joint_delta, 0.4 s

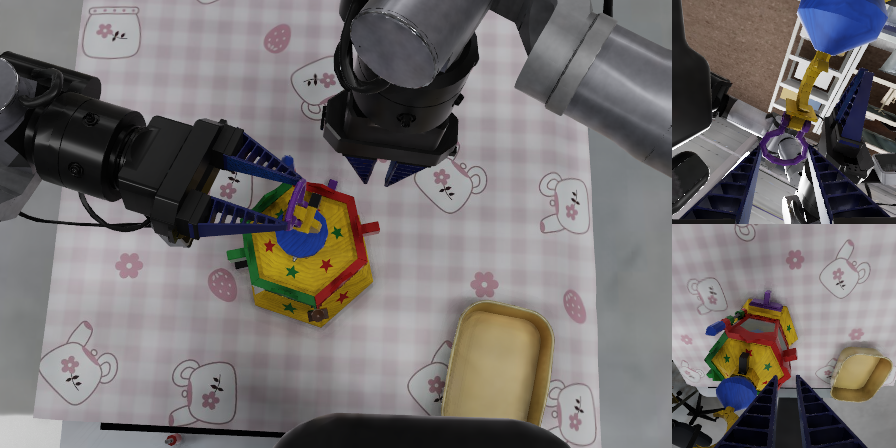R joints -106 -38 80 -73 -113 86 -27, 377 -21 215, -12 10 -99, -9 -99 -9, 20. L joints -44 55 -39 -77 159 84 -10, 326 65 297, -29 -96 2, 90 -28 -33, 47. Camera 162 15 968, 21 1 -98, 3 -100 0

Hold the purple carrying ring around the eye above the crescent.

R516400442322478472410501 L500500500500500500500457
